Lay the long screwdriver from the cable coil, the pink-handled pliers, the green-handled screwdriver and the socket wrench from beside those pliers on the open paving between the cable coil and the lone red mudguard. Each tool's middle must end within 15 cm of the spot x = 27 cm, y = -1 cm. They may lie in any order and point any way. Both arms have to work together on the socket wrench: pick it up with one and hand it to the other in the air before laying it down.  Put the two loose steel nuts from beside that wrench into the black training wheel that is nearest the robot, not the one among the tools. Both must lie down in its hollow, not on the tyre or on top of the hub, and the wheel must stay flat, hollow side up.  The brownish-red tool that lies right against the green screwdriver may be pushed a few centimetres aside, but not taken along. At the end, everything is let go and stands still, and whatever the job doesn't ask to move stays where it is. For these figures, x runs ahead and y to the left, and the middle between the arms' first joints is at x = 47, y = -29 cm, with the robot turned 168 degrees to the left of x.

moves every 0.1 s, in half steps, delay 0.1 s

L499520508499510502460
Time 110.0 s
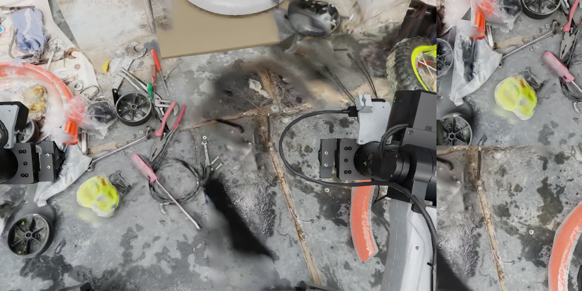C566 R561637311499588547600501502098 L414636310501588548600498502098

L496540518499520504460
L495558526499532508460
L494564528499540508471
L498570529497544508483
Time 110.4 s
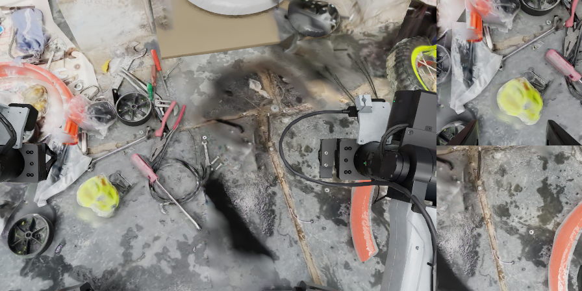C566 R561637311499588547600501502098 L413643313503588547600500493041

L498570529497546508500
L500572530499548508500
L498570529499548508500
L498570529499550508500
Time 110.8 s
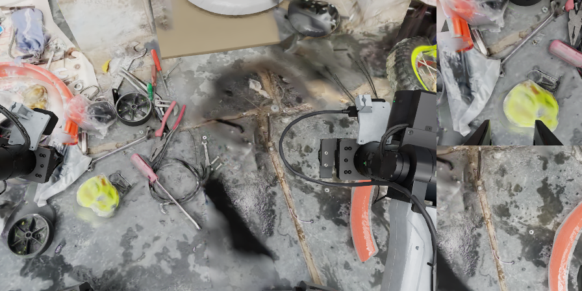C566 R561637311499588547600501502098 L412654318508589545597503475031

L497572531499550508500
L499572532499548508500
L500570530499548508500
L498570529501548509500
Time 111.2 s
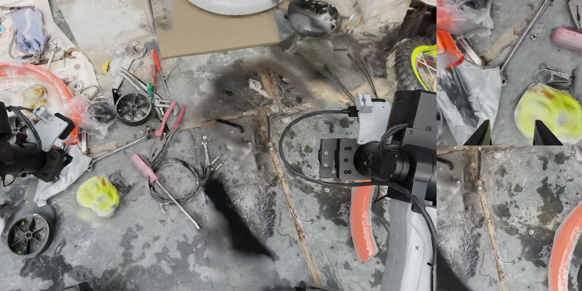C566 R561637311499588547600501502098 L410668323514591540587507451031

L496572528501548509500
L496572528500548506500
L496572528500546506500
L500548519501534504500
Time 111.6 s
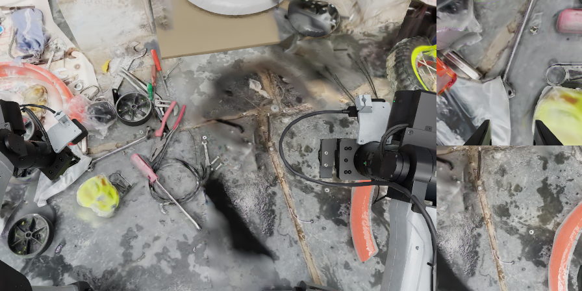C566 R561637311499588547600501502098 L409680329519592535573510433031

L501540515501532503500
L500536519503528503500
L499538521503528503500
L498530516502522501500
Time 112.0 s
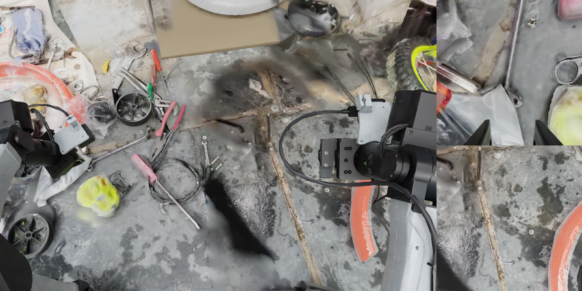C566 R561637311499588547600501502098 L409688331521593531562511423031

L499524515502520501500
L500518517504516499500
L498514518504514499500
L498510518504514499500
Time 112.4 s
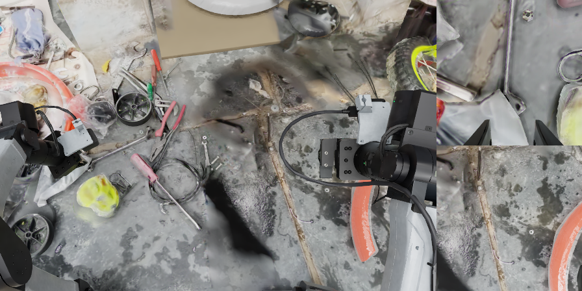C566 R561637311499588547600501502098 L409693332522594527555511417031

L498510518504514499500
L498508523506512500500
L498502525508510501500
L498496523506508500500
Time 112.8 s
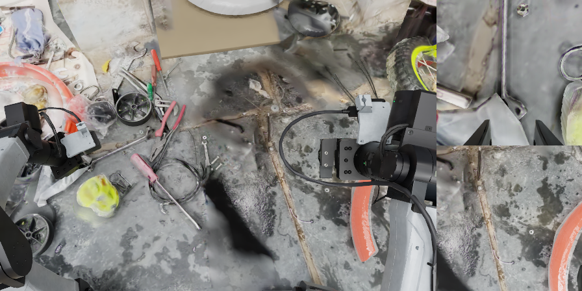C566 R561637311499588547600501502098 L409696332523594525550510414031

L498492518507506498500
L499490521507504498500
L499488521507504498500
L498488518507502498500
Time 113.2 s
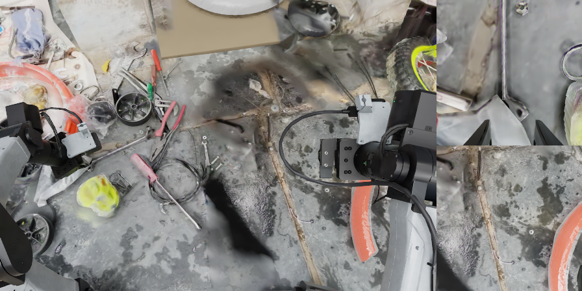C566 R561637311499588547600501502098 L408697333523594525548511413031

L499490515507502498500
L499494510
L497494508
L499496504
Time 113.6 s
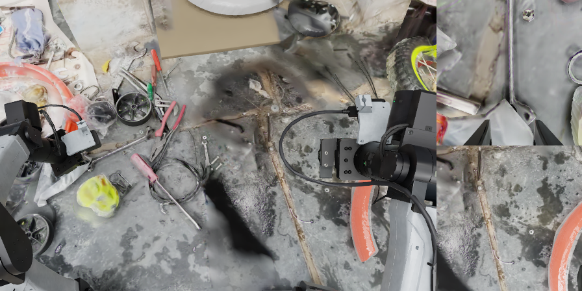C566 R561637311499588547600501502098 L409696335524593527547513413031

hold
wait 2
L512522513494498498500
L525542526490496499500
L537558534488496498500
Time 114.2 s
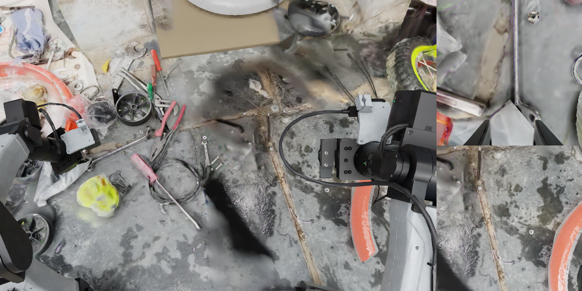C566 R561637311499588547600501502098 L408697336525593527548513413031

L547562534486494497500
L534552518485494499500
L518546502485494499500
L507538492485494499500
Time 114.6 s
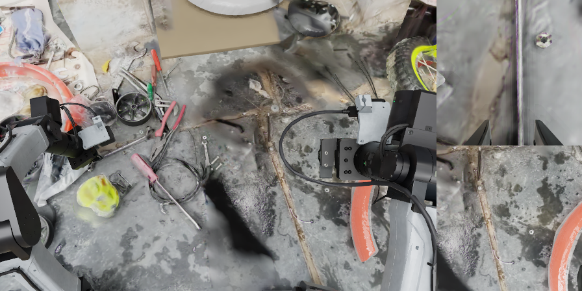C566 R561637311499588547600501502098 L414707341527594521548505413031

L505534491487496502500
L505522493490498503500
L504512495495498502500
L503506497
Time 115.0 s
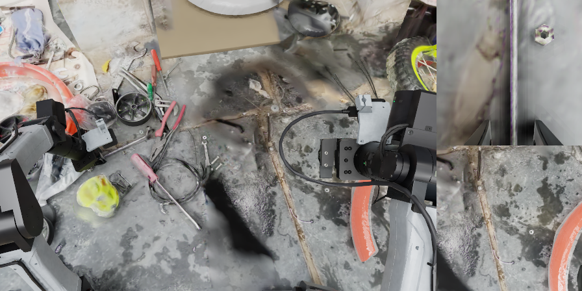C566 R561637311499588547600501502098 L414711340528594517549501413031

L503506497
L503506497
L503506497
L503506497497500503469
L503506497497500503469
L501506496497500503491
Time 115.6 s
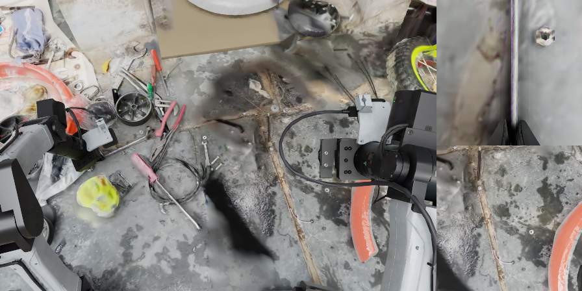C566 R561637311499588547600501502098 L415711340528595517550501413007

L502506494
L501506496
L502506494
R480512503494508504460 L502494494506500489497
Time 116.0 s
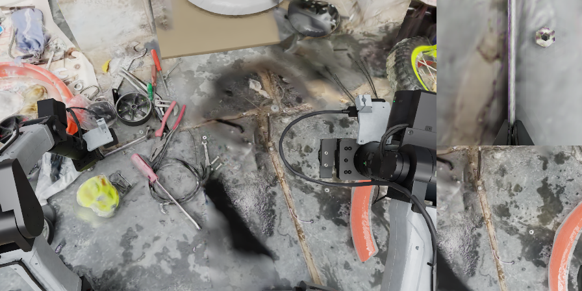C566 R561637311499588547600501502098 L415711340528595517550501413004

R459524507489516507460 L502482494513500477497
R442538509481526510469 L504474495516500472497
R438548512476536513486 L512464496522502468497
R438552512474542514493 L533450503519504481497
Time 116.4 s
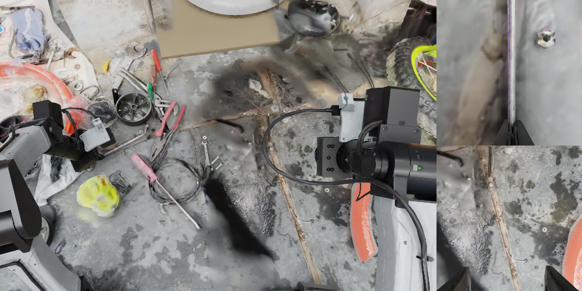C566 R554639312497590544600503501052 L414711340532593519551500414004

R438552512474544512500 L552436510517506493497
R438550512474546512500 L560414515513504505497
R438550512474546512500 L560396517515502512497
R436548513477546511500 L549392511514498515497
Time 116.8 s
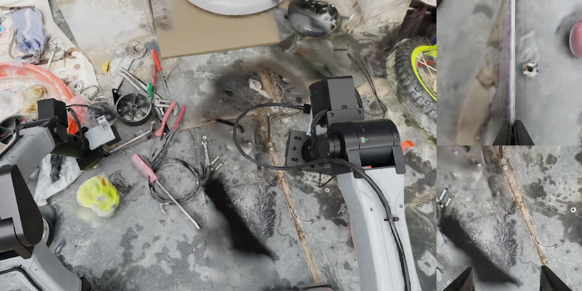C566 R540648314496596529598509483046 L421706341534592522549502413004

R433542514479546512500 L542392508513494517497
R433538514479546512500 L545408493512492513497
R433536516479544512500 L551426476510492508497
R425532520482544515500 L554446456506492502497
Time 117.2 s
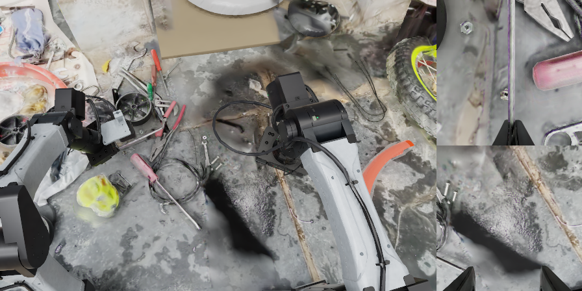C566 R531656315496599516594509467046 L429697340526594521548507412004

R421530519482542515500 L554466437499492497497
R419530520481542517500 L555478428498492495497
R417530519481542517500 L556478431498494495497
R416532517481542517500 L558476434498494493497
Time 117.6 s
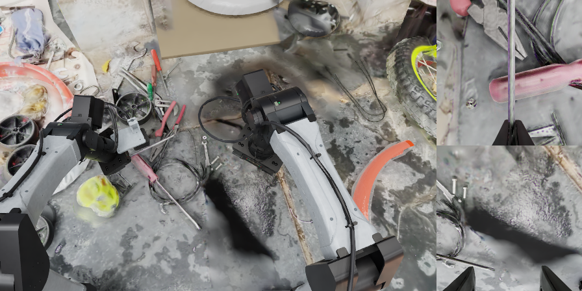C566 R518664318494600504585507447046 L440693331523595521549507413004

R413532518481540517500 L559476436500494494497
R412530520481540519500 L558478434498492493497
R413530522481538519500 L555480435498492493497
R434518517486530514500 L535480455501492492497
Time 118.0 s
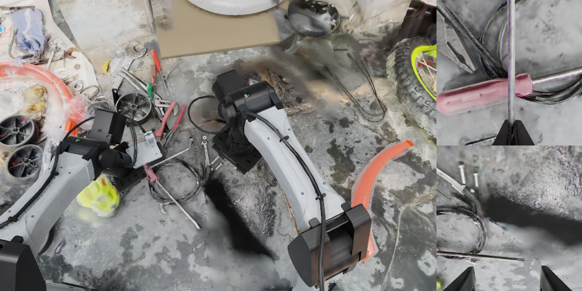C566 R507671319488599493574505433046 L451692321523596518549504413004

R440516515489528513500 L529482460500492494497
R444512514492524512500 L527484461500492494497
R443514516490522511500 L532484458500496494497
R451512512490518509500 L523484466500496494496
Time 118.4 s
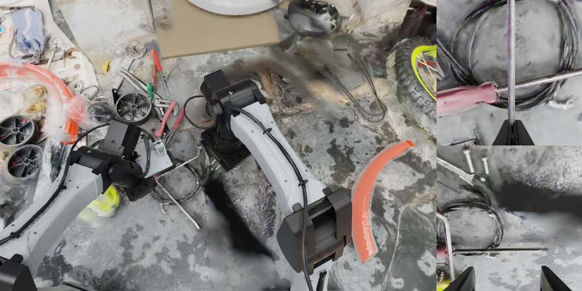C566 R499675321482598488565503424046 L457692315524596516551502414004

R457510512493516508500 L516484472502496494496
R462506512495514509500 L514484473502496494496
R464504513495514507500 L513484475502498494496
R466506511495512507500 L513484477502498494496
